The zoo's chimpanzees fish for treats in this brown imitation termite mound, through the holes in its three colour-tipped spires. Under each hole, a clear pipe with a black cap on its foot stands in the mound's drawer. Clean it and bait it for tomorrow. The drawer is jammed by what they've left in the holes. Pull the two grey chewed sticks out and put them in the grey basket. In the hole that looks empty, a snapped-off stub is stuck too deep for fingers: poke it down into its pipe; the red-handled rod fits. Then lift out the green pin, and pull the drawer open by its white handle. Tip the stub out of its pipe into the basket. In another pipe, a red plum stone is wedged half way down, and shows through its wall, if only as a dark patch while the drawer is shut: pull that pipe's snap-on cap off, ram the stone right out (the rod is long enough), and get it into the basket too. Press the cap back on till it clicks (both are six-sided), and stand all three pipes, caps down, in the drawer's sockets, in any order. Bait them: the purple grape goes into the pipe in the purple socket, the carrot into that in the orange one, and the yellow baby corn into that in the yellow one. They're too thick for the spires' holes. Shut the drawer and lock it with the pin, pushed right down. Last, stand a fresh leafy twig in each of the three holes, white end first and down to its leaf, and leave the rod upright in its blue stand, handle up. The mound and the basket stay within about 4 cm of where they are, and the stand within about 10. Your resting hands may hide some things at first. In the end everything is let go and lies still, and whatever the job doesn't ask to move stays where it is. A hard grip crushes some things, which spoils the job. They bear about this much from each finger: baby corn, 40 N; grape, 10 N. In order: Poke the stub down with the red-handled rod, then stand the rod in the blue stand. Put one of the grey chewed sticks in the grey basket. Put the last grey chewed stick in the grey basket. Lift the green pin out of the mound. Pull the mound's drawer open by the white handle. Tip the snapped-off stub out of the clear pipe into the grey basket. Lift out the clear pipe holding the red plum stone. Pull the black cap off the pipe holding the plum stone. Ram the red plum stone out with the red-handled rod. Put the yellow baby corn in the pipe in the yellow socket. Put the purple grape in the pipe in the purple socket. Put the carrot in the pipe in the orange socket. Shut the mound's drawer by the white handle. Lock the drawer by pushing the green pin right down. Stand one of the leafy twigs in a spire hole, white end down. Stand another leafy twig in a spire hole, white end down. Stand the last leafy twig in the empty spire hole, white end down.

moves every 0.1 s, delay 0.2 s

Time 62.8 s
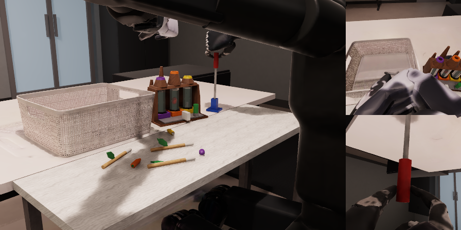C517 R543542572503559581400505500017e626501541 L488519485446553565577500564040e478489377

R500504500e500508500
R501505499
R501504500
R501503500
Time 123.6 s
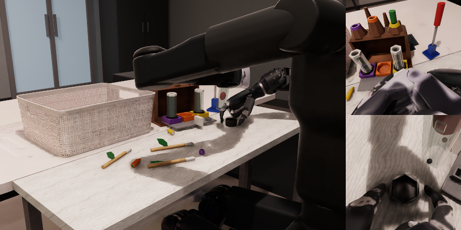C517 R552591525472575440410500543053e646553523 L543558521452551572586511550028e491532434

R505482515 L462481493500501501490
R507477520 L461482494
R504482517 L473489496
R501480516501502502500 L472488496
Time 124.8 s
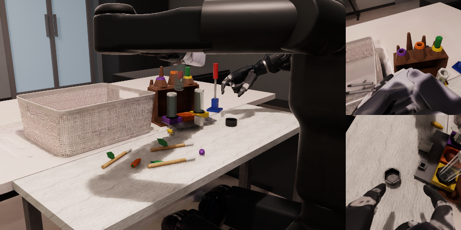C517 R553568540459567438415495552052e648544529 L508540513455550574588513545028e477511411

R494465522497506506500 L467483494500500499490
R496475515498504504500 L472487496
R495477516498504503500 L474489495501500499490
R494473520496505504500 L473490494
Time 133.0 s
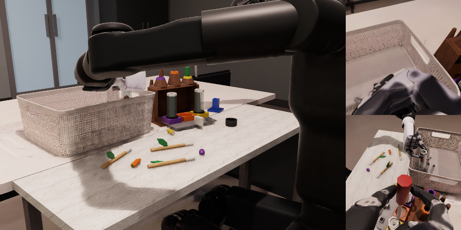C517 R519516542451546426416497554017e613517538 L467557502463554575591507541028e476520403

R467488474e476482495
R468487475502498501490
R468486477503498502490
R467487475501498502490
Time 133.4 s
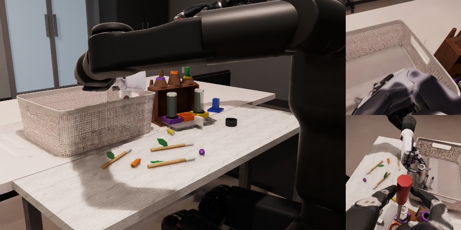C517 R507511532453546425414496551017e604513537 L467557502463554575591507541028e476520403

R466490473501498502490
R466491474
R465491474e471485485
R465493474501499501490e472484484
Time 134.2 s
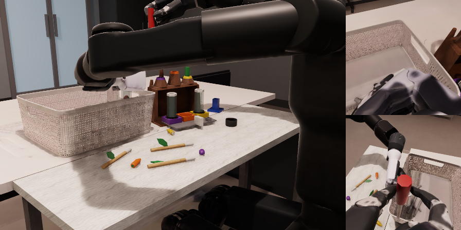C517 R484504517452546425414492550017e584503527 L467557502463554575591507541028e476520403

R465502475
R469503477500500501490
R476503481
R485509485e488496487
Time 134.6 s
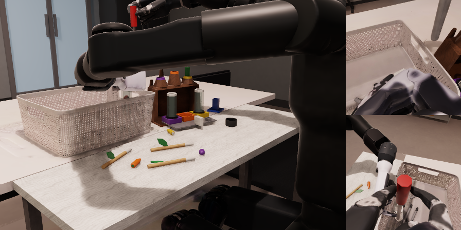C517 R472503510451544425414491551017e573501518 L467557502463554575591507541028e476520403

R491513489500500499490e496500495
R495515494
R496511495
R497510496
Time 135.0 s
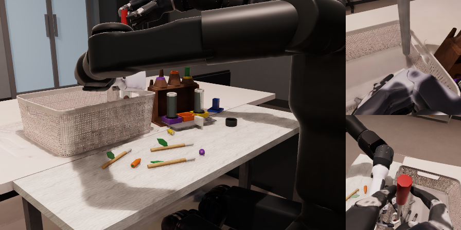C517 R467506505451544425415492551017e569500514 L467557502463554575591507541028e476520403

R499511496
R500512498
R500513500
R500513502
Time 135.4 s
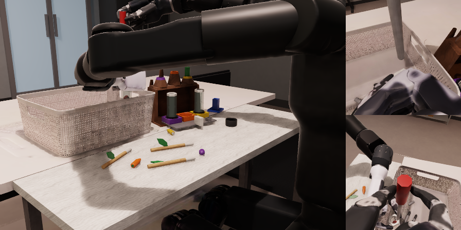C517 R466507504451544425415491551017e569501513 L467557502463554575591507541028e476520403

R500509501
R500506500e502498502
R499504501e502497502
R499503503
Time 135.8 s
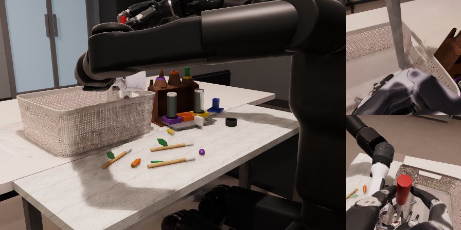C517 R466510503451543424414492551017e569503514 L467557502463554575591507541028e476520403

R499498502
hold
hold
hold
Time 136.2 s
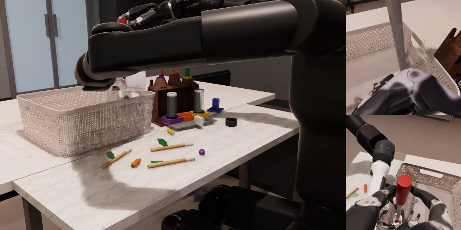C517 R466512503452544424414493551017e569503514 L467557502463554575591507541028e476520403

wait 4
R500503501
R500506502
R500509501
R500511500
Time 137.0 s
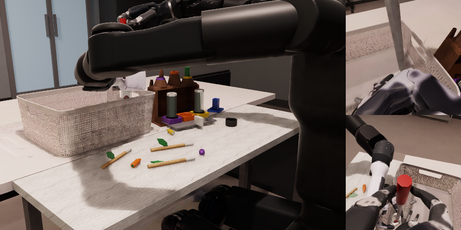C517 R466511503451544425414492551017e569503514 L467557502463554575591507541028e476520403

R500509499
R500510498
R500510497
R500509497
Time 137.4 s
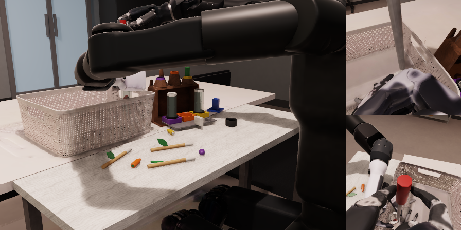C517 R466513504450544425415491552017e569504514 L467557502463554575591507541028e476520403

R500510498e501499501
R500511498e501499501
R500508499
R501505501 L500497501
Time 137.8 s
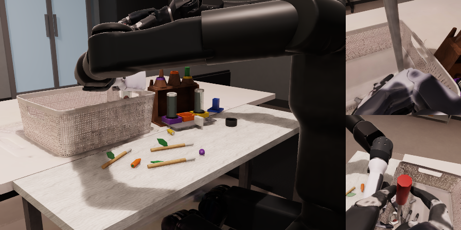C517 R466516503450543425415491551017e569504514 L467558502463555575591507541028e476520403

R501504500 L500497501
R501505500 L500497500
R500505501 L500498500
R500505501
R500503499
R500502499
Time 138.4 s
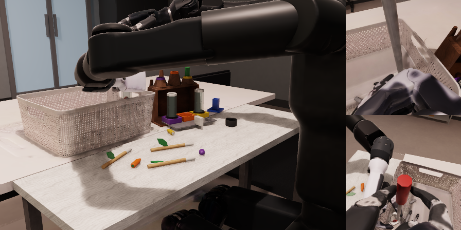C517 R466516503451543425414491551017e570504515 L467558502463555575591507541028e476520403

R500502500
R500502500
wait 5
R501493503
R501485505499501500490
R501481501
R501480497
R501486496 L499502499
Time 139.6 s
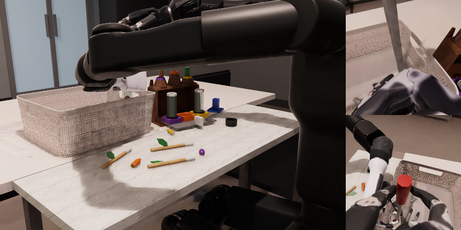C517 R466515504450544425415493552017e569503514 L468557502463554575591506540028e476520404

R500490493500499503490 L500503499
R500496495 L500503499
R500500496 L500503499
R500499498e502496501 L500503499
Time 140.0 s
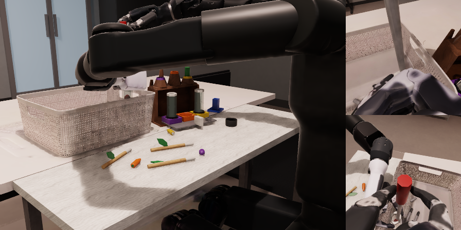C517 R466513503450545426415492552017e570501515 L468557503463554576591506540028e476520404

R500500498e502495501 L500503499
R500500499 L500503499
R499494497500498503490
R500496496500498502490
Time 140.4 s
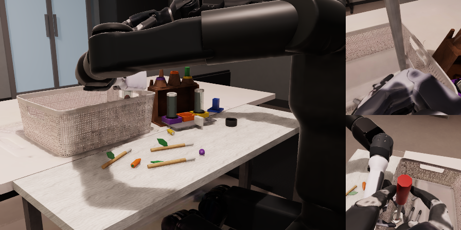C517 R466517503450545426415494553017e570502515 L468557503463554576591506540028e476520404

R500500496
R499500496
R499498496
R499496496
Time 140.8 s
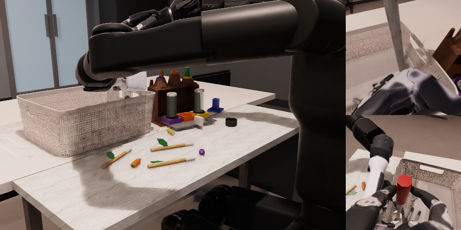C517 R466517503450545426415493552017e570502515 L468557502463554575591506540028e476520404

R499495496
R499495497
R499495497
R499495496
R499496497
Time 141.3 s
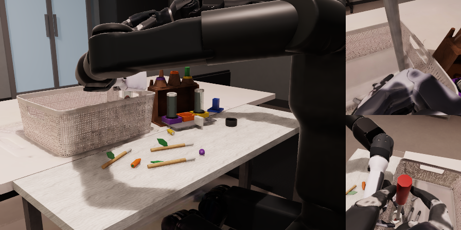C517 R466517503451545426415493552017e570502515 L468557502463554575591506540028e476520404

R500497499
R500498499
hold
hold
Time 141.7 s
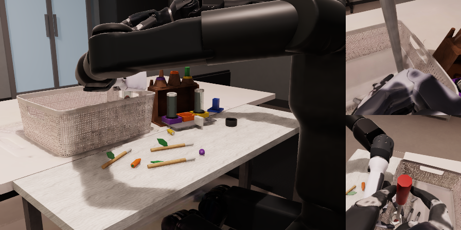C517 R466517503450544425415492552017e570502515 L468557502463554575591506540028e476520404

hold
R500501500
R499503500
R499506501
R499507501
R499506501
R500504500
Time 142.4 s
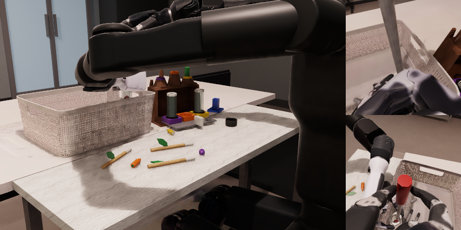C517 R466517502450544425415491551017e570502515 L468558502463554575591507540028e476520404

R500503499
R500503500
R500502501
R500502500
hold
R500505500
R500508500
R500509500
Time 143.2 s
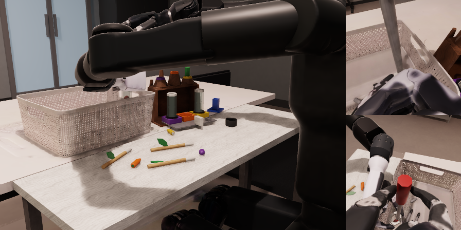C517 R466518502450544425415491551017e570503515 L468558502463554575591507540028e476520404

R500509501
R500507501
R500507500
R500508501
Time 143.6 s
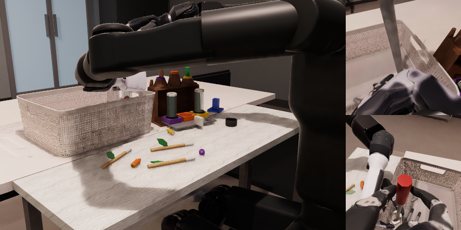C517 R466521502451544425414491551017e570505515 L468558502463554575591507540028e476520404

R500507501
R500505501
hold
hold
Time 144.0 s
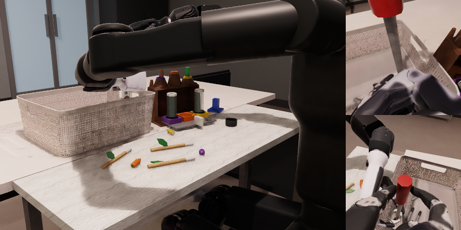C517 R466523503451544425414492551017e570506515 L468558502463554575591507540028e476520404

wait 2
R500505500
R500510500
R500513501
R500515501
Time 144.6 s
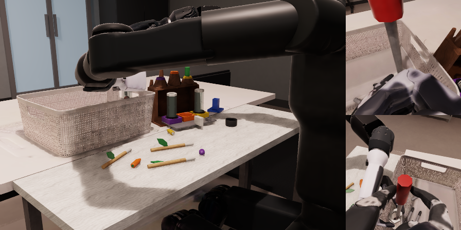C517 R466524502451543425414491551017e570507515 L468558502463554575591507540028e476520404

R500518502 L501497501
R501520502 L501496502
R501522503 L501495502
R501518502 L500497501
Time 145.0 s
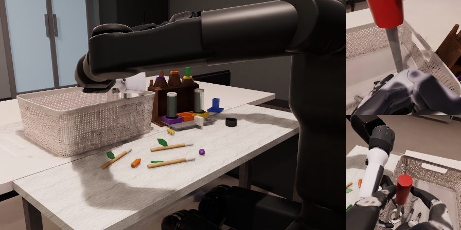C517 R466527502451543424414490550017e570509515 L467559502462555574591507541028e476521403

R500514500
R500512500
R500511501
R500510501
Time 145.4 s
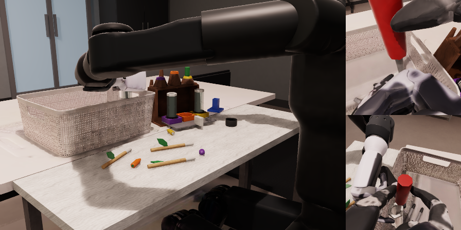C517 R466534503450544425415491551017e570513514 L468558502463554575591507540028e476520404

R501511501
R501511501
R500508501
R500503500
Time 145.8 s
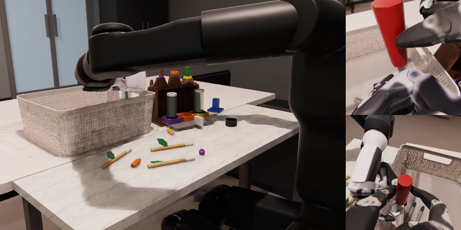C517 R466537503450544425415491551017e570515514 L467557502463554575591507541028e476520404

hold
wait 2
R500486501
R501470501
R501460501499500501490
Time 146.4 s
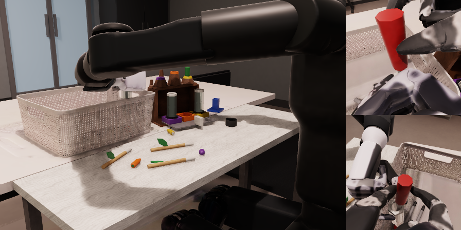C517 R466538503451544425415492551017e570515514 L468557502463554575591507540028e476520404

R500462501
R500464501
R501461500
R501456499
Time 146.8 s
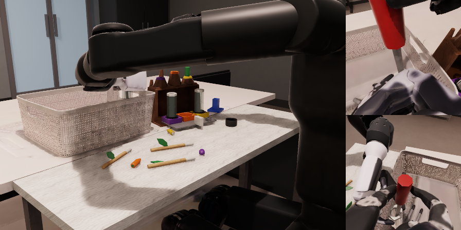C517 R466529503450544425415492552017e570509515 L468557502463554575591506540028e476520404

R500453500
R500454501
R500455502
R510460509500500500490 Le501506498
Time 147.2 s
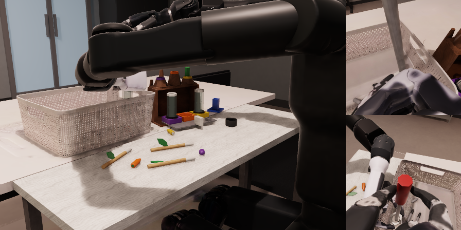C517 R466515503451544425414492551017e570501515 L468557502463554575591506540028e476520404

R519466515499499500490 Le501507498
R517476516
R519487521498501500490
R525495523498500499490
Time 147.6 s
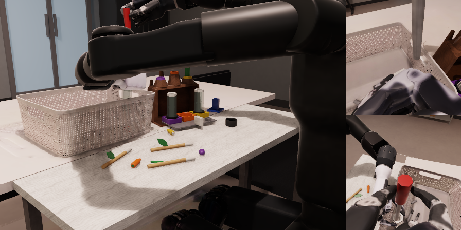C517 R470503506451544424414493551017e573494517 L468556503463553576591506540028e476521403

R529497528497499499490e527492521
R522498525e520492514
R523501526500502499490
R527500523499501499490
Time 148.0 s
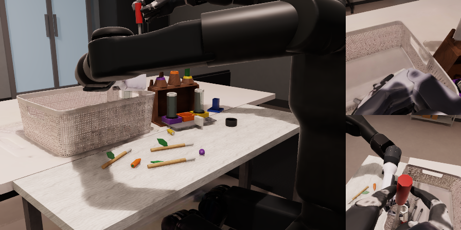C517 R478501514452542423414495550017e580491523 L468557502463554576591506540028e476522403

R532501526498502499490
R523501521
R523504521499503499490 L500488500
R527505522499503499490 L499475500
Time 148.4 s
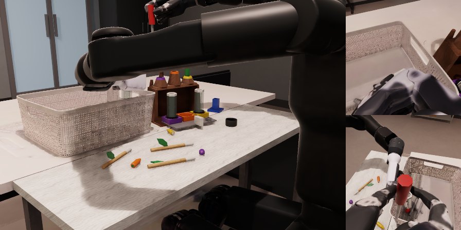C517 R487502522452542423414496552017e589491528 L468557502463554576591506540028e476521403

R531507525498503499490 L500464502
R523504522498503500490 L496470501
R524505521499504500490e526495509 L497473501
R528507519499503500490e530494509 L498473501
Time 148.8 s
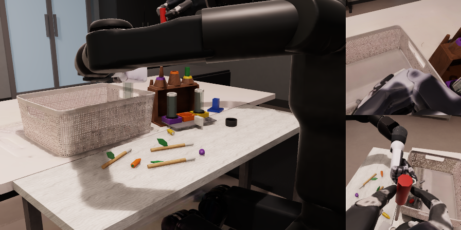C517 R495504529450542424416498554017e598491533 L468550503464555576592506539028e476518402

R534508523500503500490 L498467501
R523501519499503501490 L498475501
R523503519499504500490 L500478500
R527508519499503500490 L502479499501499499490
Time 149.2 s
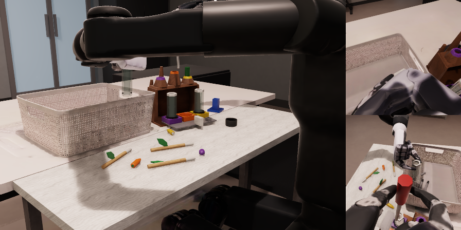C517 R505507535448542426418499557017e607491537 L468541503464555576592506539028e475512401

R532510523499504500490 L503474499
R524507519499504499490 L501479500
R523508519499503499490 L507487497501498501490
R526511519500503500490 L513493495
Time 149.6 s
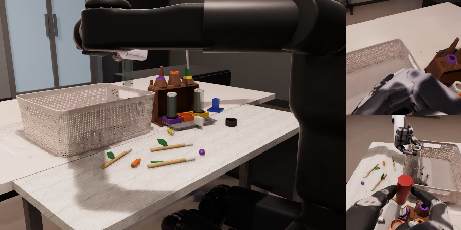C517 R514510542445541428420499560017e616492539 L469534502464554576592505540029e475509400

R531514523500503500490 L518494492500498500490
R523511518500503499490 L511495495
R521511519500504499490 L511496494
R523512522500504500490 L514496494500498499490
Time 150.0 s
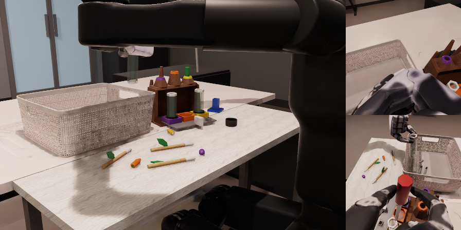C517 R522514549442541429422499563017e624494540 L474532501461554575590506542029e475507396

R528515527501505500490 L517496493e500491489
R521512521500504500490 L513498494e500492492
R520513521501505500490 L512497494501498501490
R521515523502505501490 L514497494501497500490
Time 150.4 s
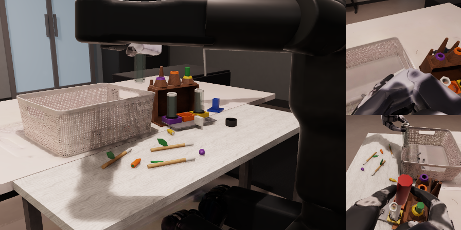C517 R530518556439542433425498567017e629496540 L479532499461555574590505543029e474505393

R524518528502506501490 L519496493
R518514521501505500490 L512497495501499500490
R517517520501504500490 L504497497
R517517521502504501490 L500497499
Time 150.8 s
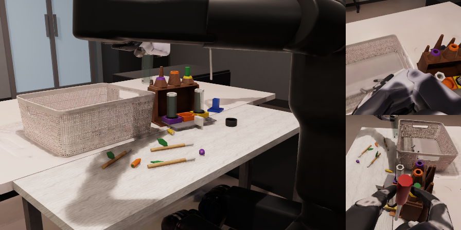C517 R537523564435543437429496571017e634499541 L485532497459555573589506546029e474504390

R518520522501505501490 L499497500
R514515516501504500490e507515500 L499497500
R507516508e504516500 L499498500
R503517502 L499498500
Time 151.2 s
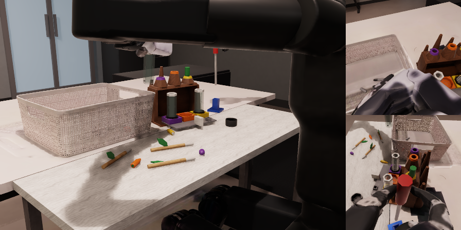C517 R542530571431544442433493574017e636502541 L486532496458555573589506546029e474504389

R501519499
R499515499
R499510499
R499508499
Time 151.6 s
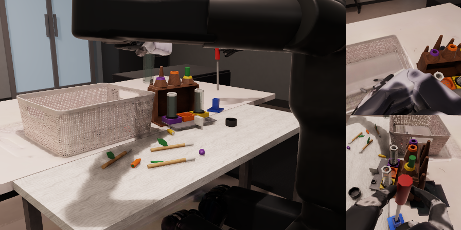C517 R544535573430544443434493575017e637507541 L485531496458555573588506546029e474504389

R499507499e499512500
R499508500e499513499
R500509499
R501511498
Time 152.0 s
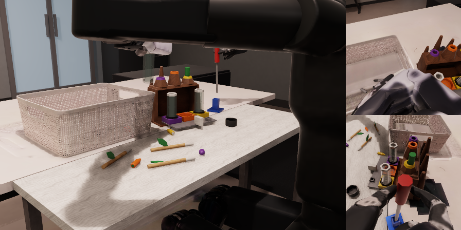C517 R544537573430544444434491575017e637509540 L485531496458554573588506546029e474503389

R500504498
hold
hold
hold
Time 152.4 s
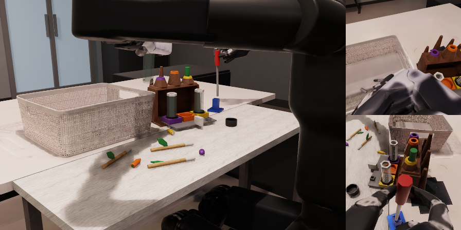C517 R544541573430544444435493575017e637512540 L485531496458554573588506546029e474503389

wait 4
R499502500
R497504500
R497506500499499499490
R497507500
R498504500
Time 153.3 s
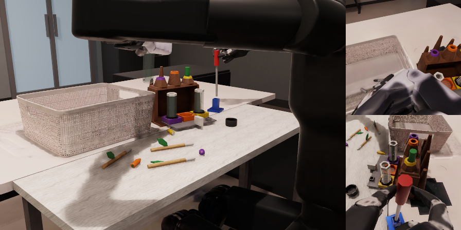C517 R543541573430544443434493575017e636512540 L485531496458554573588506546029e474503389

R499502500
Re501505499
Re501505499
R500502500
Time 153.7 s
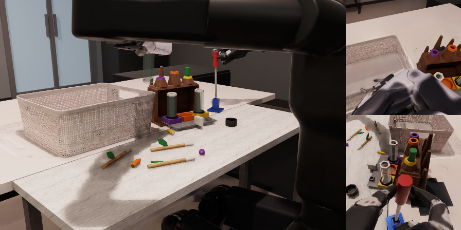C517 R543542573431544443434493574017e635513540 L485531496458554573588506546029e474503389

R501504500
hold
hold
hold
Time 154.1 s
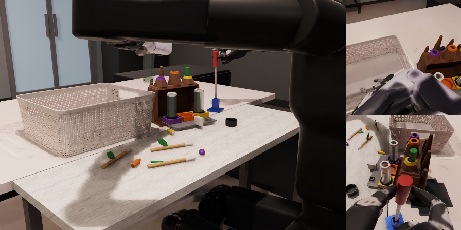C517 R543542573431544442433493574017e635514540 L485531496458554573588506546029e474503389

hold
hold
hold
hold
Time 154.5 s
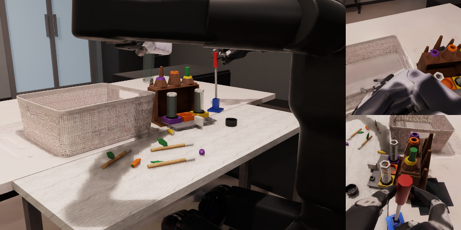C517 R543542573431544442434493575017e635514540 L485531496458554573588506546029e474503389

hold
R500501500
R499502500
R499503500
R500504499500500501490
R500505500
R500506500
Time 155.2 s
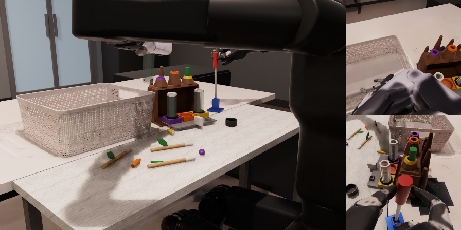C517 R543543573431544442434494575017e635515540 L485531496458554573588506546029e474503389

R499503500e500509499
Re501507499
hold
R500502499
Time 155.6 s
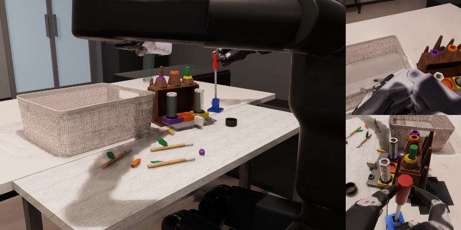C517 R543544573431544443434493575017e635517540 L485531496458554573588506546029e474503389

hold
hold
hold
hold
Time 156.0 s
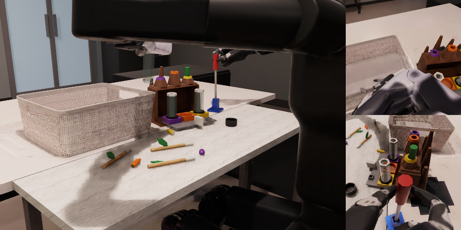C517 R543544573431543443434493575017e635518540 L485531496458554573588506546029e474503389

R500506500
R501512500
R501516500
R500517500
R500517500
R500517500
